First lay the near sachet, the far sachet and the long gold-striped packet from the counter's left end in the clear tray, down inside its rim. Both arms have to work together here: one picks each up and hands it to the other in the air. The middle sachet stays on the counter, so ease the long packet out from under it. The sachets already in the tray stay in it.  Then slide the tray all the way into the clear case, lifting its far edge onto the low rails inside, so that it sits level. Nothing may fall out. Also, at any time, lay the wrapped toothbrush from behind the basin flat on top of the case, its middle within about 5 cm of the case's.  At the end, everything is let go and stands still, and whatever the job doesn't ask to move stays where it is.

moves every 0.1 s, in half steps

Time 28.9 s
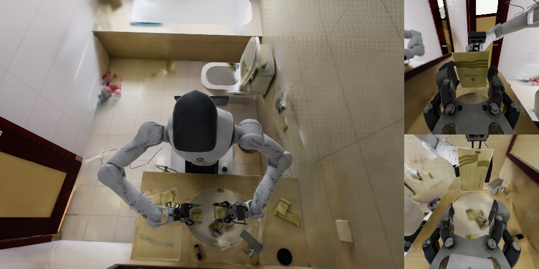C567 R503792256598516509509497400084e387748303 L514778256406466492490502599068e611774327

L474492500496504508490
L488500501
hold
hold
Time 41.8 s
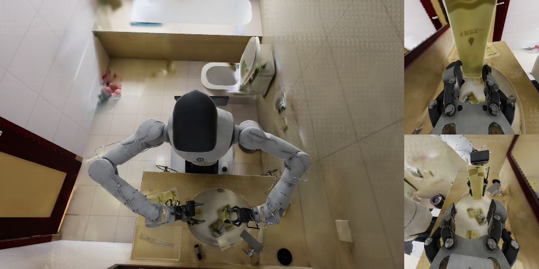C567 R505771257595530508510497401075e385729301 L526792252400504493494513599042e622750318

L378478525515500543490
L411486519512500533490
L439490514509500523490
L474496504503498510490
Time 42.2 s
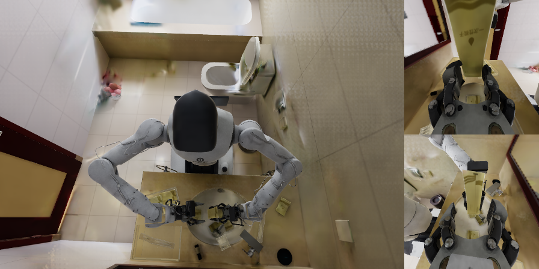C567 R505771257595530508510497401075e385729301 L510789255401485492492504600042e616759315

L492500504
hold
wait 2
R508502500
R516506501498502498500
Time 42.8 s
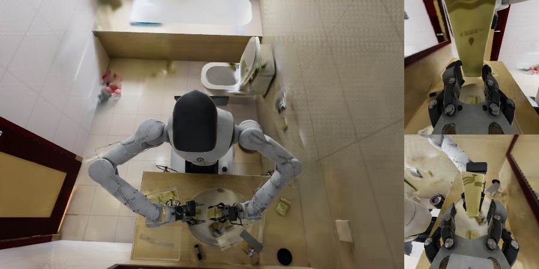C567 R506771257595529508509497400075e386729301 L509789255402484492491504600042e615760315

R532512502
R546516507500500496500
R548514507
R540514504500500498500
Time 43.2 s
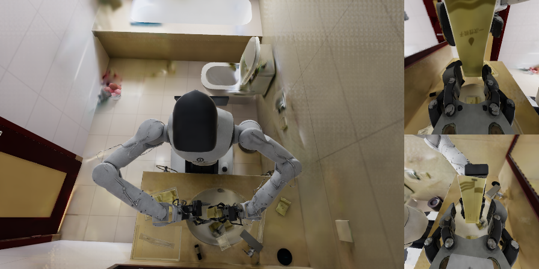C567 R514773257596528507508496400075e389731297 L509789255402484492491504600042e615760315

R526508504
R516504503
R508500500500500500460
R504500500500500500460e500512502
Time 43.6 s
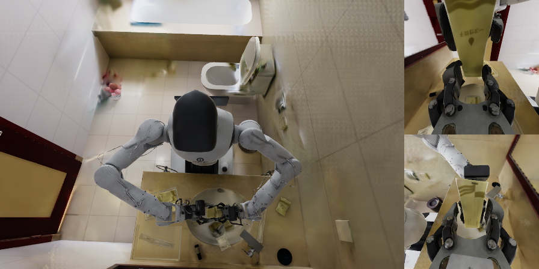C567 R517774257596527506508496400055e391732295 L509789255402484492491504600042e615760315

R500500502500500500470e498512502
R500500502500500500486
R500500502500500500487
R500500500500500500487
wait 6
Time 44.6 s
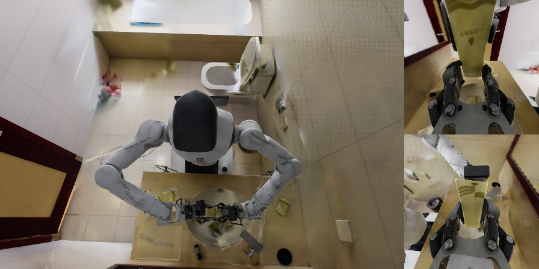C567 R518774257596527506508496400047e391733295 L509789255402484492491504600042e616760315

L500500498500500500530
L500500498500500500530
L500500500500500500522
L500500500500502500505
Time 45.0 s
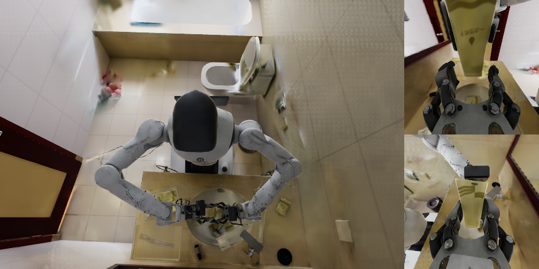C567 R518774257596527506508496400047e391733295 L509789255402484492492504600070e615760315

hold
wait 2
L498500500
hold
R490498501 L510502501
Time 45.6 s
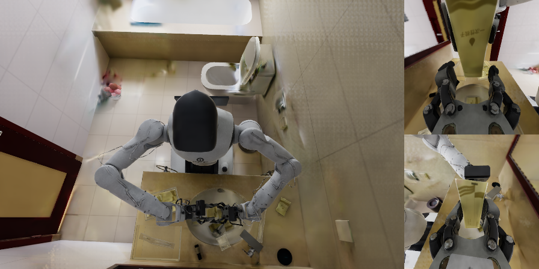C567 R517774257596527506508496400047e391733296 L509789255402484493492504600071e616760315

R480496501 L522504501
R456504501500500506490 L546506505
R438514502497498514490 L564506510
R418544505496496530490 L579504517
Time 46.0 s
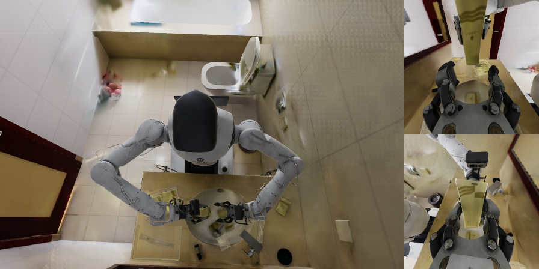C567 R507777258593535507509496401047e386732300 L519789257402483493493504600071e619757318

R409566509493496544490 L587498525
R401580510493494550490 L586496529
R401582514493492552490e478494527 L582494531
R399586512493494554490e483498521 L561494524
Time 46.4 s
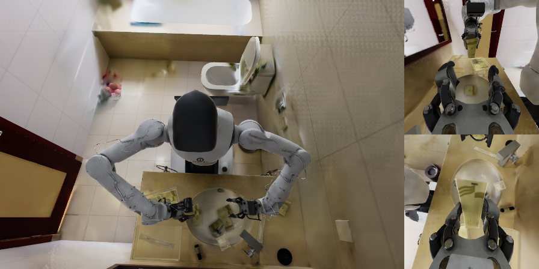C567 R486794260574566509516496401047e382728306 L536788262402484493492504600071e625750324

R403584514493494552490 L541498516
R403588516493492554490 L519500511
R401588516493492554490 L508502504
R401586518495492554490
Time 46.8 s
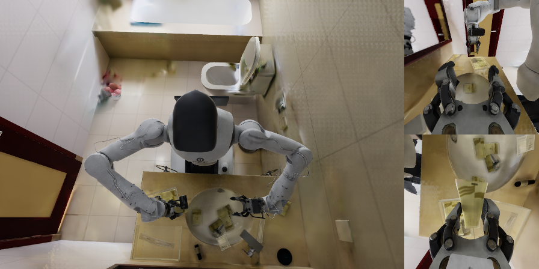C567 R464811262543590507522498402047e381727307 L539788264402484493492504600071e626747326

R401588518495492554490
R407584516495492552490
R413580519495492550490 Le500490494
R437560516496494536490e509518488 Le500490494
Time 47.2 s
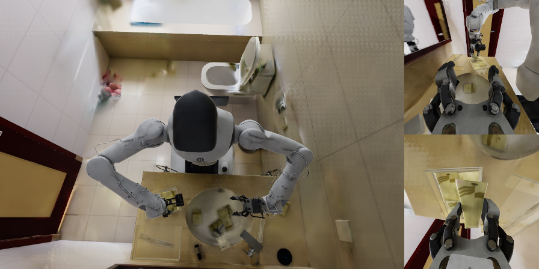C567 R446825264511599504526501403047e383727304 L539788264402484493492504600071e626747326

R459542516499496522490e504520492
R484520507499498510490
R496506504
hold
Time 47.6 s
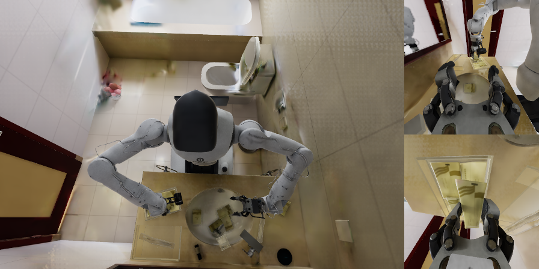C567 R440830265501600503528503404047e383729304 L539788264402484493492504600071e626746325

hold
hold
R500510502
R500520502
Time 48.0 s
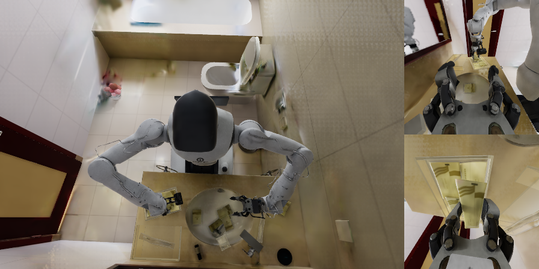C567 R440831265501600503528503404046e384730303 L539788264402484493492504600071e626746325

R500536502
R498546502
R498544504
R500538504
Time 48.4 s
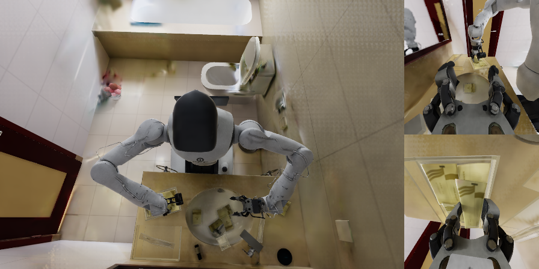C567 R440838265501600503528503404046e385733302 L539788264402484493492504600071e626746325

R500524502
R500516502
R500508500502500500514
R500504500502500500511
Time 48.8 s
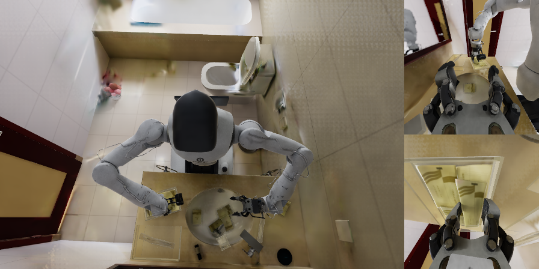C567 R440841265501600503528503404048e386734301 L539788264402484493492504600071e626746325

R500502500500500498508
hold
hold
hold
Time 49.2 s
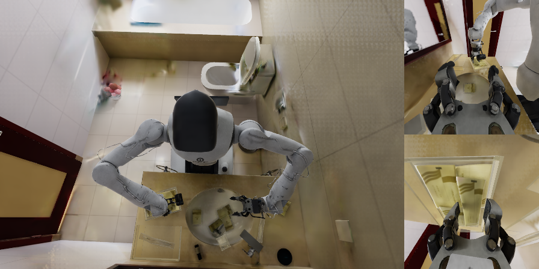C567 R440841265501600503528503404057e385734301 L539788264402484493492504600071e626746325

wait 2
R500492500
R498486500
R494474506500500502490
R489466511500502502490
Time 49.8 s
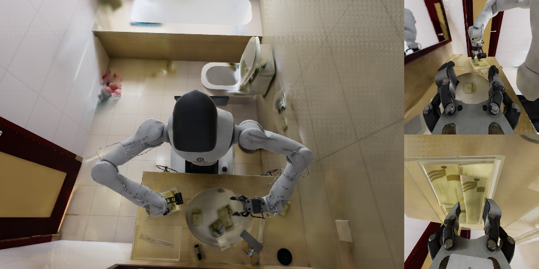C567 R440838267501600504528504404051e384733303 L539788264402484493492504600071e626746325

R480472531498500502481
R469482546498500502487
R460492566500500502480
R456496569498500502487
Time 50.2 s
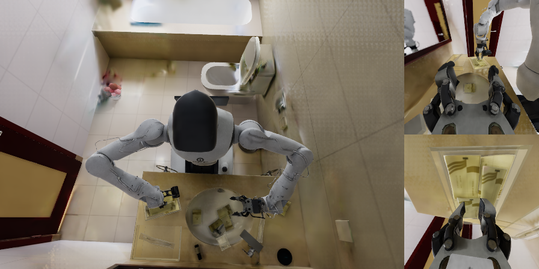C567 R433835277499600503528504404028e377732312 L539788264402484493492504600071e626746325

R458498570498502502488
R460500566500502502494
R471500548
R480498533
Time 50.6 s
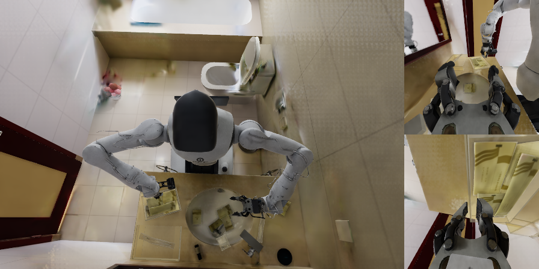C567 R426835289498600504528504404019e371733325 L539788264402484493492504600071e626746325

R491498512
R496498502
hold
hold
R498504498
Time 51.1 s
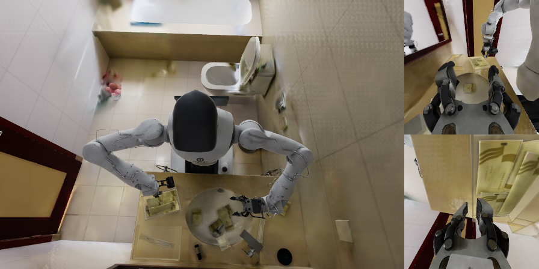C567 R426835290498600503527504404019e370733327 L539788264402484493492504600071e626746325

R498510498
R500520502
R500528502
R498528504
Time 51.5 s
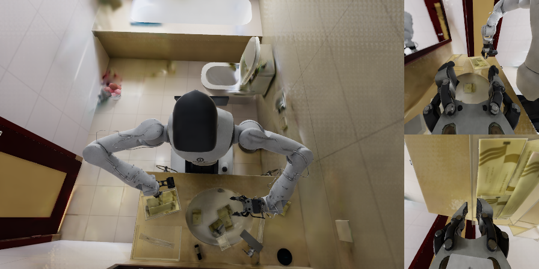C567 R426839290498600503528503404019e371734325 L539788264402484493492504600071e626746325

R498526502
R500518502
R500510500
R500504500500500502481
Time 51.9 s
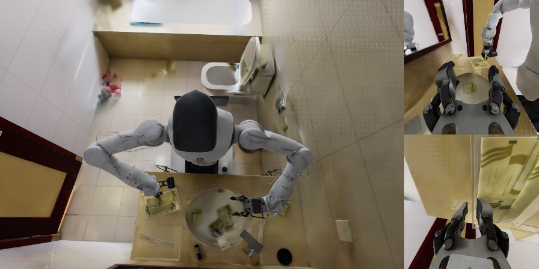C567 R426842290498600503528503404014e371735324 L539788264402484493492504600071e626746325

R498502498500500502481
R498502500500500500491
hold
hold
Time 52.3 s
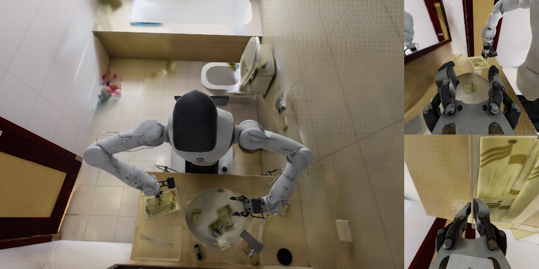C567 R425842290498600503528503404004e372735324 L539788264402484493492504600071e626746325

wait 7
R500500500
R500498500498500500496
R500494498494502500496
R502492498492504498496
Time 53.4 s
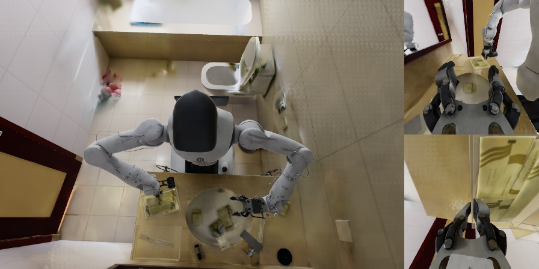C567 R425841290498600501527501404004e371735324 L539788264402484493492504600071e626746325

R511490491492514498496
R517490483492522500496
R526492471494528500496
R532496468498534500496
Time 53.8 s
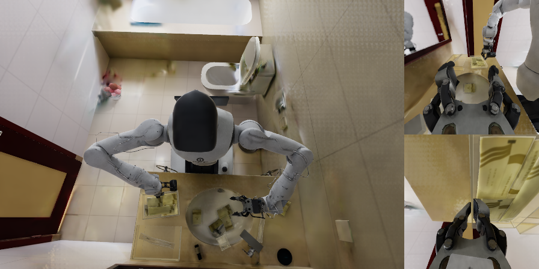C567 R429840288499600498509498400004e372735322 L539788264402484493492504600071e626746325

R523498457498526500496
R517498451498518500496
R507498444498510500496
R502496440
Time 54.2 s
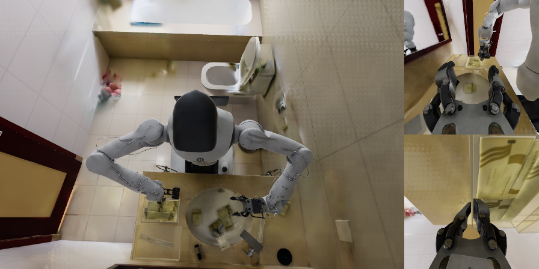C567 R432840280499600499498498400004e376735314 L539788264402484493492504600071e626746325

R498498440e513508479
R500496436e513510479
R500498438
R500498438
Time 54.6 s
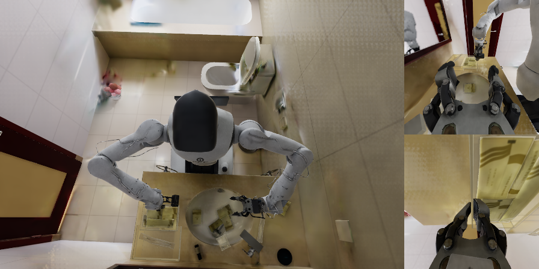C567 R432840269498600498498498400004e379736310 L539788264402484493492504600071e626746325

R500498436
R500496434
R500496434
R500496436500502500496
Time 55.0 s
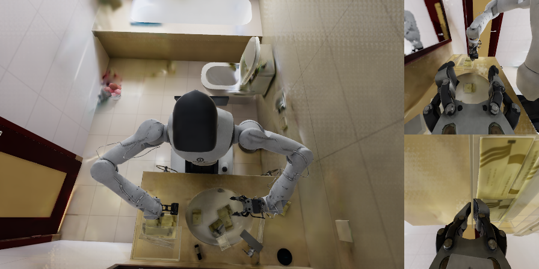C567 R431840258498600499498499400004e383736304 L539788264402484493492504600071e626746325

R499498442
R499498448e519514481
R500500464502500500496e515514487
R502500474
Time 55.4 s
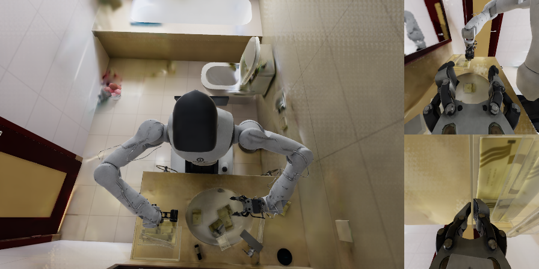C567 R431841250498600500498500400004e387738300 L539788264402484493492504600071e626746325

R503500484502502500496
R500500492502502500496
R500500496502500500514
R500502496500500500512
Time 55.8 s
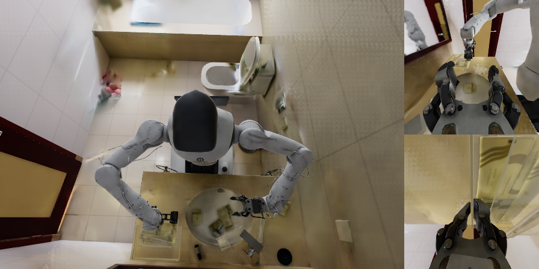C567 R431841248498600502497502400010e388738299 L539788264402484493492504600071e626746325

R500502498500500500510
hold
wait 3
R500492500
R500482500
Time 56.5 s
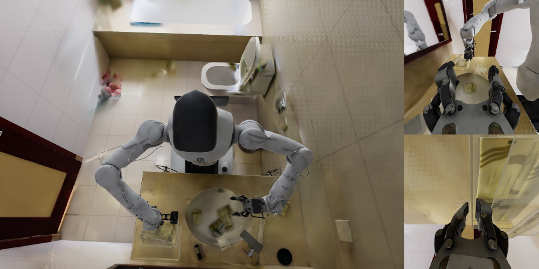C567 R431840248498600502497502400015e387738299 L539788264402484493492504600071e626746325

R500468498490500499515
R500460498482500501515
R500466502464500502526
R500472504448500501518
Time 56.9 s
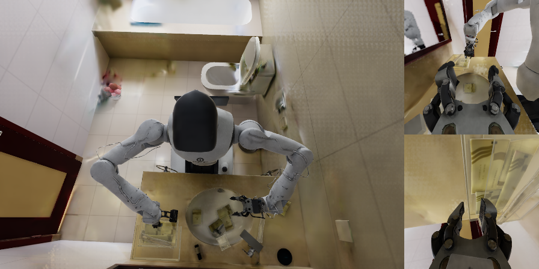C567 R431833246497598481497481402040e382736306 L539788264402484493492504600071e626746325

R503482516440498500527
R503488522438498500518
R506496526438498500518e470540562
R505500524438498500509e483548547
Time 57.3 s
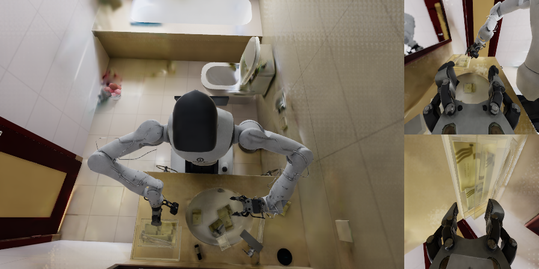C567 R431829245496581441498441419064e375740317 L539788264402484493492504600071e626746325

R503518520442500501505
R499532512444500503500
R498538496460500504500
R499536486476498503500
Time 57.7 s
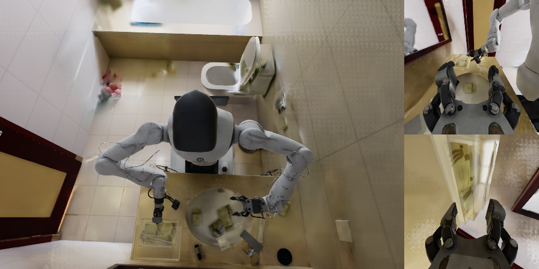C567 R431832243496548413498413452069e378751316 L539788264402484493492504600071e626746325

R498516468488500501500
R496510464
R499500454e506508494
R497496452e506506494
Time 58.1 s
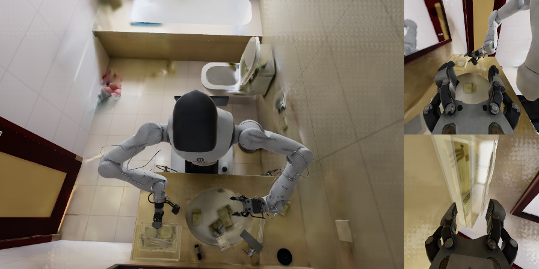C567 R431834236496546411499411454069e380754314 L539788264402484493492504600071e626746325

R495498458
R498498462
R498494466
R498494472
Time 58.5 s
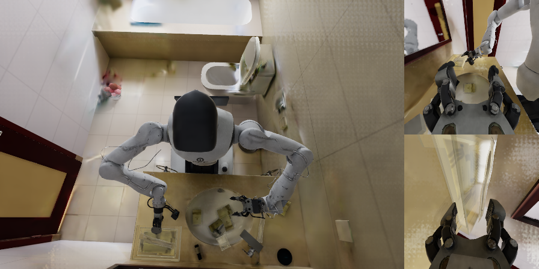C567 R431834229496546411499411454069e382754312 L539788264402484493492504600071e626746325

R499496482
R499496488
R500498492
R498498494
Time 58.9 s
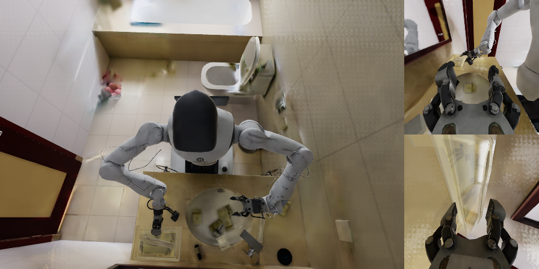C567 R431834228496546411499411454069e382754311 L539788264402484493492504600071e626746325

R500498496
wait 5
R500498508
R499498516
R500500536
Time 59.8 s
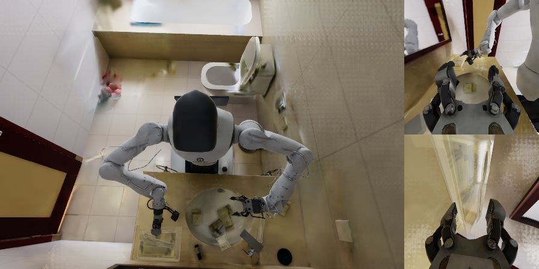C567 R431833229496545411499411455070e382754312 L539788264402484493492504600071e626746325

R501504554
R502496566
R502486570
R502470566
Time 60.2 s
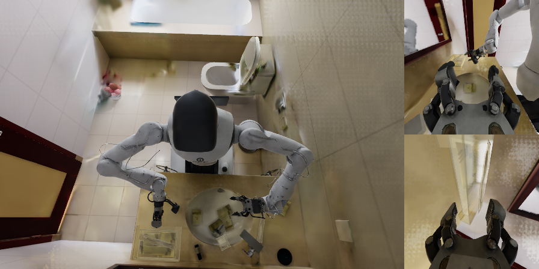C567 R431830240495545411499411455070e378752316 L539788264402484493492504600071e626746325

R502460562
R501464546
R500476532e484496531
R499490518e491502521
